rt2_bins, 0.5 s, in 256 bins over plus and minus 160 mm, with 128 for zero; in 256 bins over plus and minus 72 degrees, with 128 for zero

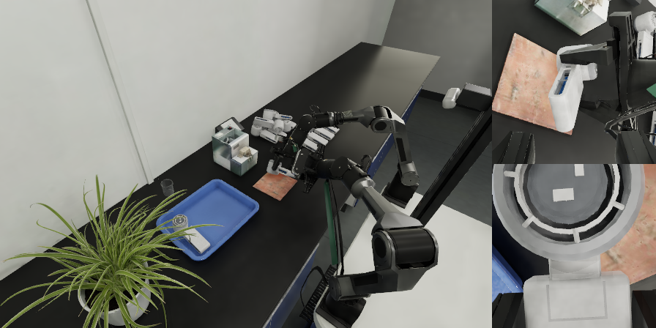R 411 -7 110, 16 45 -88, -56 -69 -45, 44. L 289 75 239, 74 -34 -58, 14 -76 63, 40. Camera 0 741 842, 48 -60 -64, -78 -62 0

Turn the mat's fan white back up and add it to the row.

0 126 134 141 137 134 123 255 136 121 125 129 128 128 152
